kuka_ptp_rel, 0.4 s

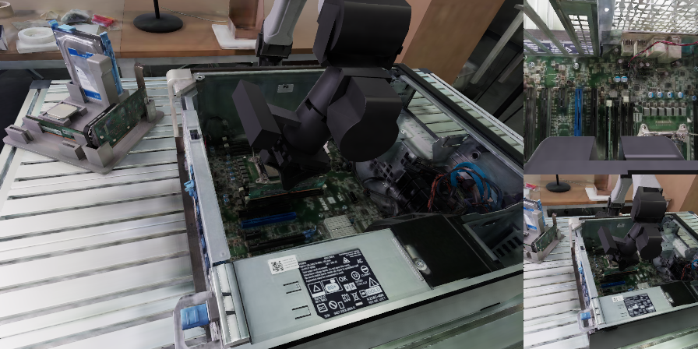R joints 23 127 107 -69 23 79, 402 139 64, 16 -36 -92, -84 -54 7, 0. Camera 723 143 398, -69 -11 -71, -27 96 11

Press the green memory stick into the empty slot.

PTP_REL {A1 0.02, A2 0.52, A3 0.31, A4 -0.07, A5 -0.07, A6 0.04}
GRIP(0.0)
